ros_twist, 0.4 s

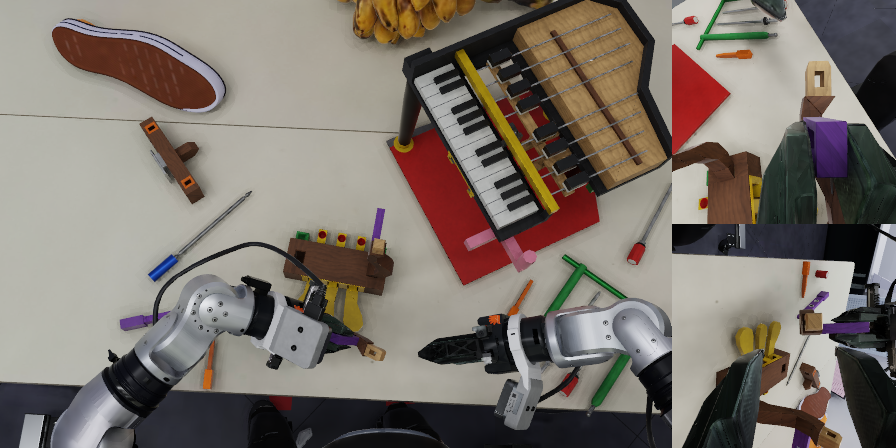R 184 -79 143, -6 85 -52, -4 52 85, 41. L 204 25 134, -16 -83 -53, -89 36 -29, 10. Camera 87 38 933, 31 0 -95, -2 -100 0

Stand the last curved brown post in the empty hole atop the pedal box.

right_twist: {linear: {x: 0.002, y: -0.001, z: 0.000}, angular: {x: 0.00, y: 0.00, z: 0.00}}
right_gripper: {position: 0.040}
left_twist: {linear: {x: -0.007, y: -0.035, z: -0.009}, angular: {x: -0.01, y: -0.05, z: -0.18}}
left_gripper: {position: 0.000}
